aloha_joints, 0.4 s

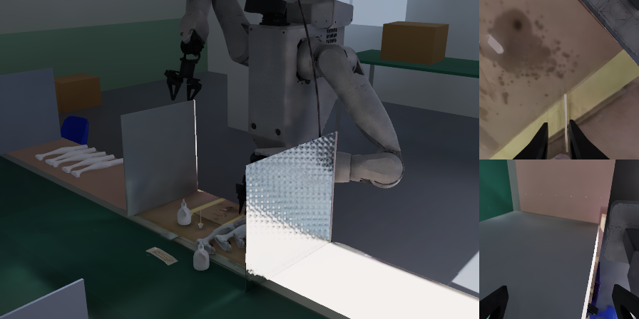R joints -21 -136 26 154 132 29 -29, 277 -316 383, 31 0 -95, -95 1 -31, 89. L joints 11 44 -56 -122 -53 14 72, 323 48 23, 12 -25 -96, -67 69 -26, 19. Camera 1650 1199 868, -71 -62 -34, -66 75 0
[0.186, 0.760, -0.970, -2.122, -0.919, 0.247, 1.265, 0.21, -0.369, -2.375, 0.451, 2.687, 2.301, 0.498, -0.510, 0.99]

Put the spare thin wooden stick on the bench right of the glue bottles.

[0.179, 0.757, -0.973, -2.103, -0.917, 0.237, 1.250, 0.22, -0.369, -2.375, 0.451, 2.687, 2.301, 0.498, -0.510, 0.99]
